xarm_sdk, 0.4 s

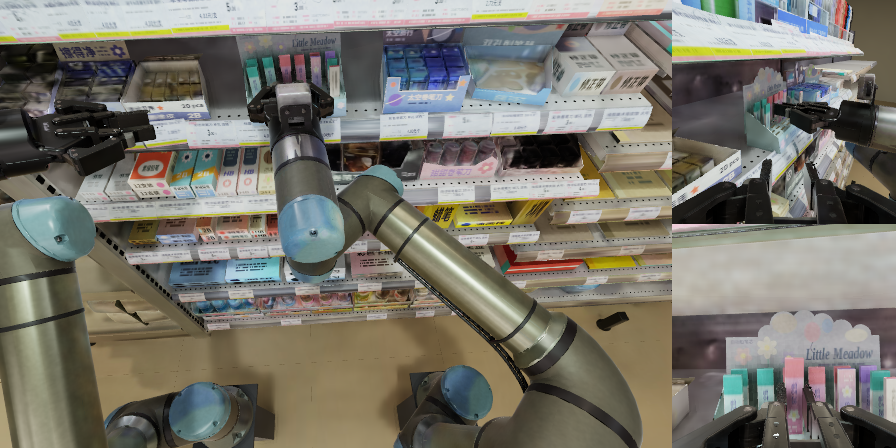R 417 48 1305, 99 11 3, 11 -99 -3, 16. L 297 246 1318, 48 -84 -26, -87 -50 0, 30. Camera -92 -3 1625, 56 -3 -83, -6 -100 -1
right.set_servo_cartesian([417.2, 48.3, 1304.7, -44.3, -87.4, -129.5])
right.set_gripper_position(154)
left.set_servo_cartesian([296.8, 246.4, 1318.2, -180.0, -74.9, -60.3])
left.set_gripper_position(296)

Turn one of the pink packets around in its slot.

right.set_servo_cartesian([418.2, 49.4, 1299.5, -177.4, -89.8, 3.7])
right.set_gripper_position(5)
left.set_servo_cartesian([296.7, 246.4, 1318.2, -180.0, -74.9, -60.2])
left.set_gripper_position(292)
